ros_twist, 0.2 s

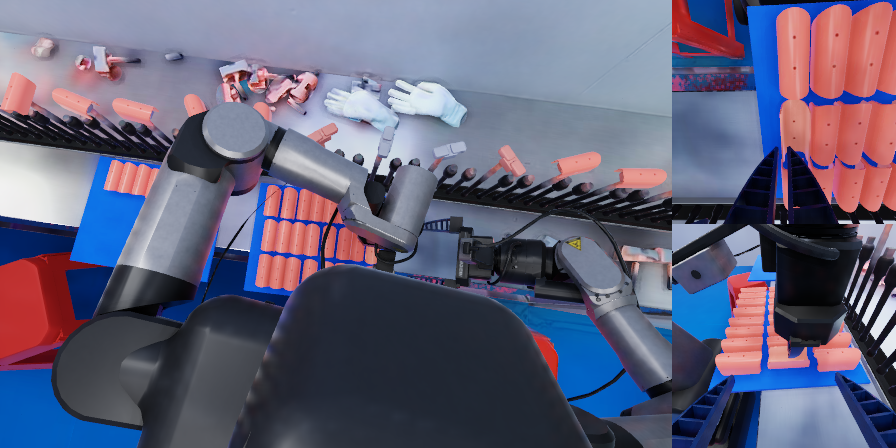R 241 -132 100, -8 91 -41, 100 9 -1, 99. L 249 -55 67, -5 0 -100, -11 99 0, 9. Camera 122 20 864, 18 4 -98, 23 -97 0

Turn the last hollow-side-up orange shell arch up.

right_twist: {linear: {x: 0.000, y: 0.000, z: 0.000}, angular: {x: 0.00, y: 0.00, z: 0.00}}
right_gripper: {position: 0.100}
left_twist: {linear: {x: 0.001, y: 0.000, z: -0.039}, angular: {x: 0.00, y: 0.00, z: 0.00}}
left_gripper: {position: 0.007}
